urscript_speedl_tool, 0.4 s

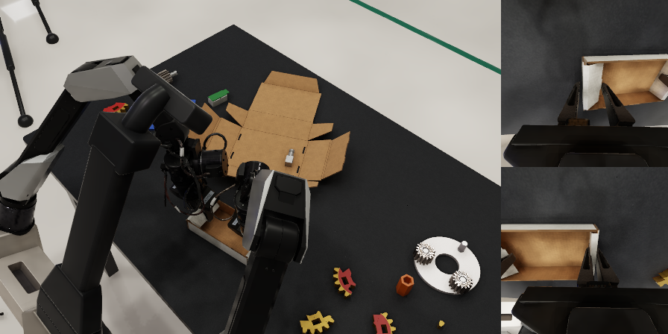R 18 946 574, 11 99 9, 82 -4 -58, 9. L -112 937 664, 21 98 2, 80 -15 -58, 37. Camera 964, 0 76 65, 100 0 0

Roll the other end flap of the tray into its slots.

speedl(in_tool([0.000, 0.000, 0.000, 0.00, 0.00, 0.00]), a=5) # right
rq_move(255) # right
speedl(in_tool([-0.001, -0.002, 0.008, 0.00, 0.00, 0.00]), a=5) # left
rq_move(158) # left
